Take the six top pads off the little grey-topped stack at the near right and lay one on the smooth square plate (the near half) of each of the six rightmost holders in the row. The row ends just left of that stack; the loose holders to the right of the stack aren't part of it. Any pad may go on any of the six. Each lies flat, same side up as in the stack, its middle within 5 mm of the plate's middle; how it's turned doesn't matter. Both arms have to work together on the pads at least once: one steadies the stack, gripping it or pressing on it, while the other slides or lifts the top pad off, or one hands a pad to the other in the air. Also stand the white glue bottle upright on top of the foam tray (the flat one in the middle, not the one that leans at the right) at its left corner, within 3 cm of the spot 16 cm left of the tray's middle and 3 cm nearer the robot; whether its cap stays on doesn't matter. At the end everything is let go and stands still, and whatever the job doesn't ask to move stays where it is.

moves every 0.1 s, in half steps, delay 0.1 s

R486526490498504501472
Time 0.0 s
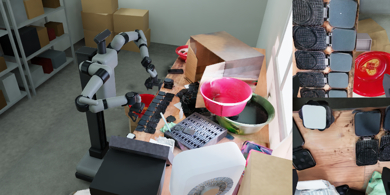C535 R482780592501600503537497593089e404724556 L513782678500600501405500532089e480693746

R474550482498506501472
R466558483501506502485e473480497
R465558487501506502500e477474496
R466558478496506501500
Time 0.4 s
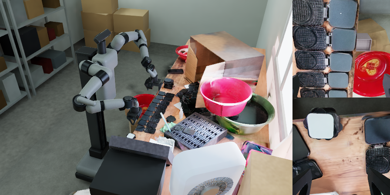C535 R478789588501600502541498591060e400723556 L513782678500600501405500532089e480693746

R466558483499506503500
R471550489501506502500
R480540492
R483534495500502500500
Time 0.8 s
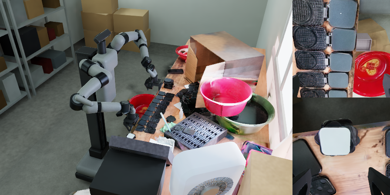C535 R472799585500600500545500589060e396721555 L513782678500600501405500532089e480693746

R490522497
R496518499
R500518500
R499518503
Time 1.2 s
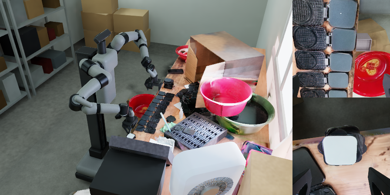C535 R471804583500600499546501589060e395723556 L513782678500600501405500532089e480693746

R496518506
R497514503
R497512503
R497512503
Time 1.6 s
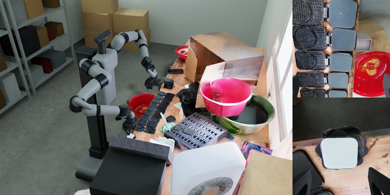C535 R471806583501600500546500589060e395726557 L513782678500600501405500532089e480693746

R495514504
R497512503
R497508503
R497504503
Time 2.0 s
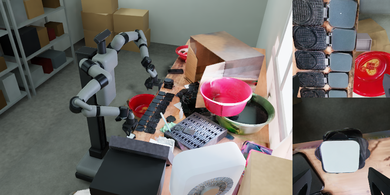C535 R471808583501600500546500589060e394728558 L513782678500600501405500532089e480693746

hold
hold
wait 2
R499510503
R501518502
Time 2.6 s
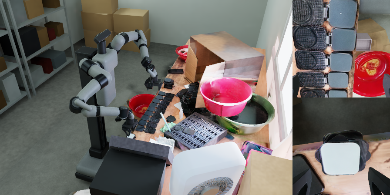C535 R470809583501600500546500589060e394729558 L513782678500600501405500532089e480693746

R501520502
R502514499
R502512499
R501510502
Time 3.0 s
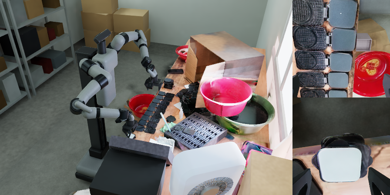C535 R470812584501600500546499589060e394732559 L513782678500600501405500532089e480693746

R500510500
R502510499
R500512500
R501506502
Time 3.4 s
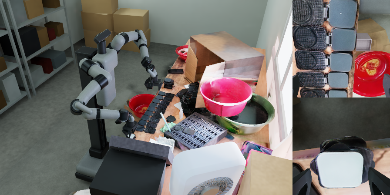C535 R470815584501600500546500589060e394734560 L513782678500600501405500532089e480693746

hold
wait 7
R499502498
hold
hold
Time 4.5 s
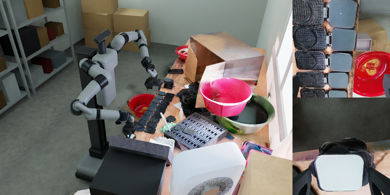C535 R470815584500600500546500589060e394735561 L513782678500600501405500532089e480693746

hold
hold
R501500502501500502483
R501500502501500502483
R504498499498500501492
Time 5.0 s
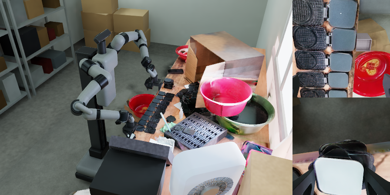C535 R470816584500600501546500589049e394735561 L513782678500600501405500532089e480693746

hold
hold
hold
R501484502500500500507 L497510486485500505477
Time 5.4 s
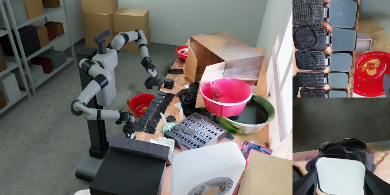C535 R470815584500600500546500589047e394735561 L513782678500600501405500532089e480693747

R501468504 L492520473468500512477
R507468508 L490528474462500514489e484492514
R512478510 L489532481465498515500e486492509
R524484536500498500500 L498520482470498511500
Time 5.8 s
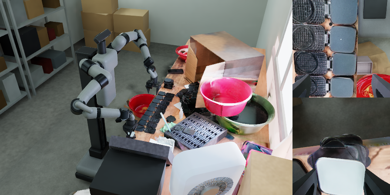C535 R471811584499600499545501589047e395733560 L510786672491597479406499534065e478694749

R535488562502496499500 L501514480473498508500
R545486565503496497500 L495520485476498509500
R542484551 L493524481472498512500
R537488544499498498500e537506503 L495524474466498512500
